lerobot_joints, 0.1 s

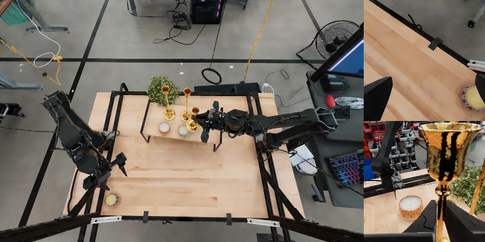R joints 3 74 52 8 22 7, 52 -39 300, 35 90 -24, 93 -37 0, 6. L joints -48 51 46 -41 0 1, -207 285 211, -53 -45 -72, -65 76 0, 79. Camera -252 7 928, 42 1 -91, 2 -100 0
{"right_j1.pos": 2.8, "right_j2.pos": 74.2, "right_j3.pos": 52.4, "right_j4.pos": 7.5, "right_j5.pos": 22.4, "right_j6.pos": 6.7, "right_grip.pos": 8, "left_j1.pos": -48.1, "left_j2.pos": 51.1, "left_j3.pos": 46.4, "left_j4.pos": -40.8, "left_j5.pos": 0.3, "left_j6.pos": 0.7, "left_grip.pos": 99}

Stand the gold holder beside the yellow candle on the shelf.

{"right_j1.pos": -0.7, "right_j2.pos": 70.5, "right_j3.pos": 48.3, "right_j4.pos": 8.1, "right_j5.pos": 20.8, "right_j6.pos": 6.2, "right_grip.pos": 0, "left_j1.pos": -48.1, "left_j2.pos": 51.1, "left_j3.pos": 46.4, "left_j4.pos": -40.8, "left_j5.pos": 0.3, "left_j6.pos": 0.7, "left_grip.pos": 100}
